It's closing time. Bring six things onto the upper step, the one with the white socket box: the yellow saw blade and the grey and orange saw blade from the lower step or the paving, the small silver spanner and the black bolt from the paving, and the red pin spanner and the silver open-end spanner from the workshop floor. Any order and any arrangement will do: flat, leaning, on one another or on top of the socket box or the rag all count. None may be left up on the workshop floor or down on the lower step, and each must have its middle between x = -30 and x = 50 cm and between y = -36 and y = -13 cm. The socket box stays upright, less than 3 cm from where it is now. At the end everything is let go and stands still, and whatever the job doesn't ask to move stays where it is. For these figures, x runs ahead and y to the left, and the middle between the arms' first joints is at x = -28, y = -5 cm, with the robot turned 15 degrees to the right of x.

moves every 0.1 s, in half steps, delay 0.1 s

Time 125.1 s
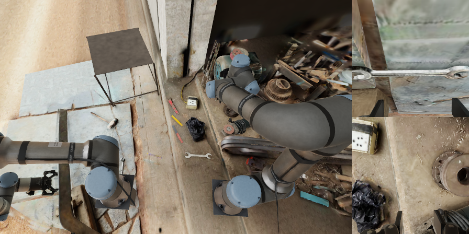C560 R578723404500600500600500507045 L329806304573565521473500596087

L479466493
L479468493
L483476494
L487484496
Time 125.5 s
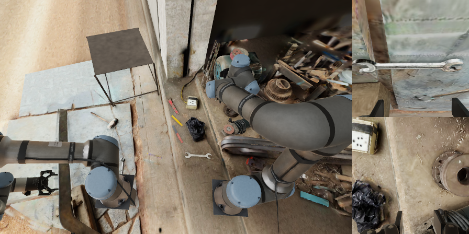C560 R578723404500600500600500507045 L326803303573565521473500596087

L494490497
L496494497
L498498498
hold
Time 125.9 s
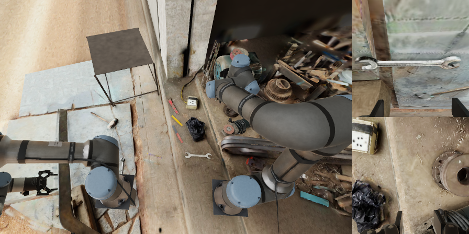C560 R578723404500600500600500507045 L326801303573565521473500596087

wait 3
L500504498504502503500
L498508496509506509500
L495514493516512516500
L493518491523516523500
L490522487528522531500
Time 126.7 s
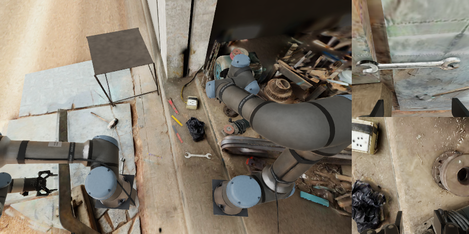C560 R578723404500600500600500507045 L325802302571567521476495597087

L488524483533528536500
L486526482538534544500
L483526478540540549500
L481524476541544553500
